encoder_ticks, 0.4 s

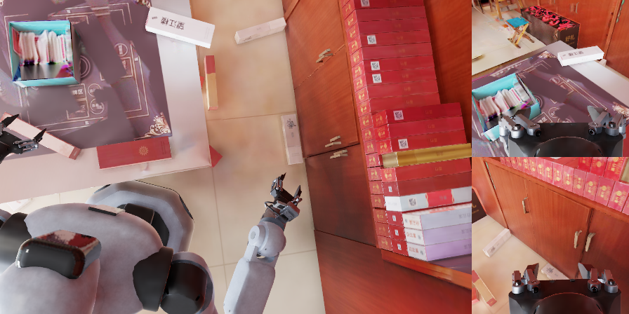R joints -110 61 67 130 66 -42 25, 321 -505 346, 67 -32 -67, -44 -90 -1, 65. L joints 122 -72 -71 -136 -26 30 27, 288 341 361, 77 -18 -61, -23 -97 1, 90. Camera 193 -145 1573, 13 -12 -98, 24 -96 15
800,2737,2816,3525,2795,1570,2328,65,3437,1234,1243,503,1751,2392,2358,90

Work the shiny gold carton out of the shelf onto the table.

1076,2586,2736,3412,3131,1604,2821,65,3437,1234,1243,503,1751,2392,2358,90
